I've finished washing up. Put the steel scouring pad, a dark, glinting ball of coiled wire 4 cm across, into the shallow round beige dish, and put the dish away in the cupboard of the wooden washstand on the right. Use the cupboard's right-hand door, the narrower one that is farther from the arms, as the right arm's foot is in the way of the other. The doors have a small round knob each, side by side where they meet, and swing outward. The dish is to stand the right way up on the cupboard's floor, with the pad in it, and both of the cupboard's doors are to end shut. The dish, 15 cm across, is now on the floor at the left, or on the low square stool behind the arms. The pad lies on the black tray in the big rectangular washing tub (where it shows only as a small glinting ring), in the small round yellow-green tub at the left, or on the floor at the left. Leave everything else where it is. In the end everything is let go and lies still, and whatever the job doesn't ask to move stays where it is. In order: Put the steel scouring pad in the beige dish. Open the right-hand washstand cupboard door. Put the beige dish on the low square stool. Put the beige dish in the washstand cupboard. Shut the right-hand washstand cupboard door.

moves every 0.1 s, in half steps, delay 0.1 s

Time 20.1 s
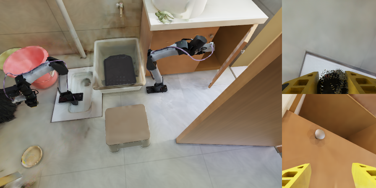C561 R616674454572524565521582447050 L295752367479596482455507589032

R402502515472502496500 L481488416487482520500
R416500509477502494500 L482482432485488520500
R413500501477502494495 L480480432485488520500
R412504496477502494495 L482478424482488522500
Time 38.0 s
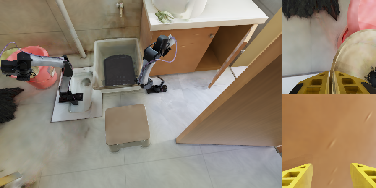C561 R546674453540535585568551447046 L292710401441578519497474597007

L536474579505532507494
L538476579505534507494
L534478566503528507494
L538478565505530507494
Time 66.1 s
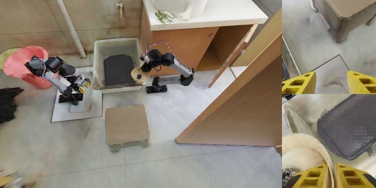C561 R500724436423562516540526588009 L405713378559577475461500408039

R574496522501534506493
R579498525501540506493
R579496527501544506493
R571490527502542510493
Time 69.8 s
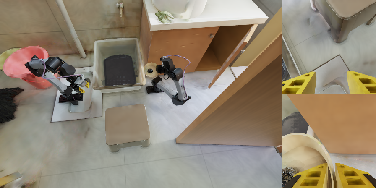C561 R536727445464556574593528524009 L405713378559577475461500408039

R524524477495538495493
R524522475495540495493
R524520475496540497493
R524516475496540497493
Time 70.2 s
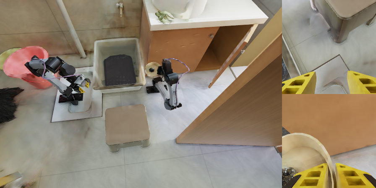C561 R542728442489554583596528494009 L405713378559577475461500408039

R526512476498540498493
R528508474498544498493
R535502473499546496493
R539498472499548496493
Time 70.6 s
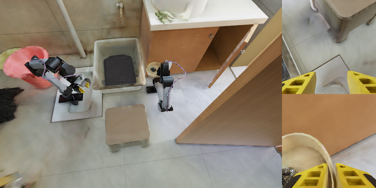C561 R546729440510553584592528472009 L405713378559577475461500408039

R541496472498550498493
R545496473498552498493
R547494473498554500493
R549490473496554499493
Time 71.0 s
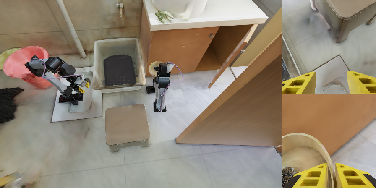C561 R552726436532550581582528451009 L405713378559577475461500408039

R550486476496554499493
R552482478494556501493
R553480482491558503493
R553472482491560503493
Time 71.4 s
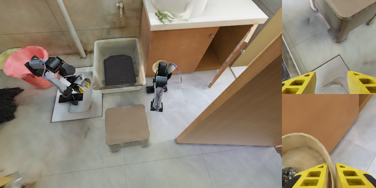C561 R559723433551548571567529432009 L405713378559577475461500408039

R553468482493560503493
R549464481494560501493
R547464483494560501493
R541466482493562503493
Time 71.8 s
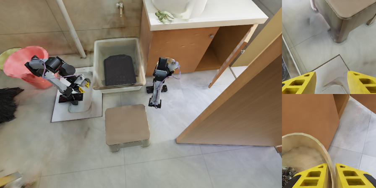C561 R565718431566549557549529418009 L405713378559577475461500408039

R537466484493560505493
R531472483493560507493
R527478482493558507493
R529492482491558507493
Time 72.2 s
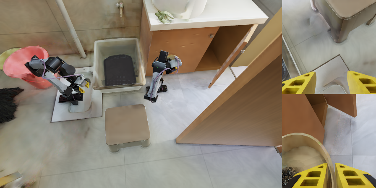C561 R570712430578552535522530407009 L405713378559577475461500408039

R532500487493556507493
R541512494493554505493
R546522501493554505493
R556530505493556505493
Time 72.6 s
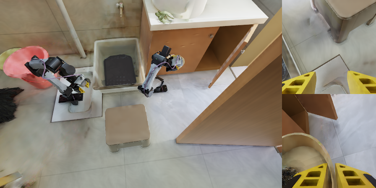C561 R575711428582556508490529405009 L405713378559577475461500408039

R562532504493558503493
R575528500496550501493
R586522495496538501493
R577514500498522500493
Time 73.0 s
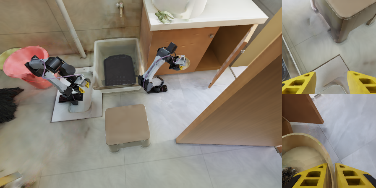C561 R583716430579560487466526410008 L405713378559577475461500408039

R580516517498498502493
R585522525497486504493
R592528520497482506493
R570520521497482504493
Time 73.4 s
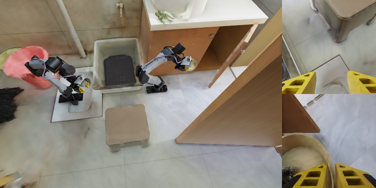C561 R597718429577559478454527415008 L405713378559577475461500408039

R571522523498474502493
R576522522500470500493
R586530518500468502493
R568520519498472500493
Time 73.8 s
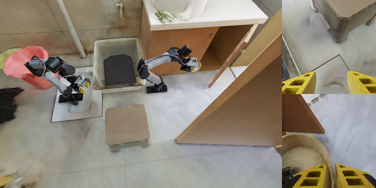C561 R608722430578561483460527412008 L405713378559577475461500408039

R571524527500468500493
R575530526500466500493
R584530519500464498493
R566526518500470500493
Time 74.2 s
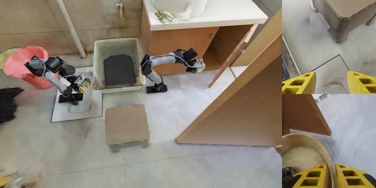C561 R620726431578562492470526408008 L405713378559577475461500408039

R565530522500466498493
R567530525500462498493
R576536520500462498493
R562534520500466500493
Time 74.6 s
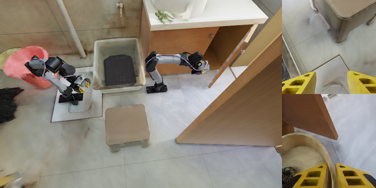C561 R631731432578562501481526405008 L405713378559577475461500408039

R553526521502468498493
R546512519503470494493
R544508517503472494493
R538506516503474494493
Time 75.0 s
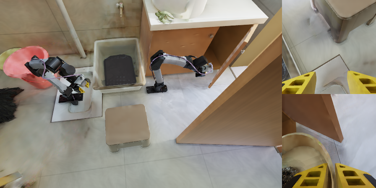C561 R639737433577563510491526404008 L405713378559577475461500408039

R532500515503478494493
R528494515503480492493
R526492512503482494493
R524492512503484494493
